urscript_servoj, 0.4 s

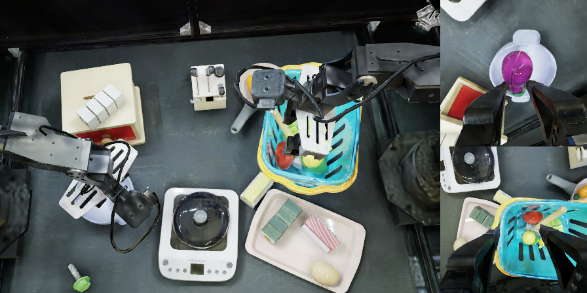R joints -8 -21 27 1 62 3, 37 -151 216, 3 35 -94, 98 -18 -4, 52. L joints -4 -6 32 6 64 36, 9 186 106, 9 4 -99, -72 69 -4, 24. Camera -264 -16 890, 40 -2 -92, -8 -100 -1
servoj([-0.1460, -0.3581, 0.4782, 0.0260, 1.0789, 0.0571]) # right
rq_move(31) # right
servoj([-0.0648, -0.0960, 0.5653, 0.1105, 1.1231, 0.6276]) # left
rq_move(151) # left

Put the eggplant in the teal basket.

servoj([-0.0927, -0.3961, 0.5306, 0.0231, 0.8630, 0.0502]) # right
rq_move(33) # right
servoj([0.0014, -0.1737, 0.5086, 0.0124, 0.9729, 0.5416]) # left
rq_move(255) # left
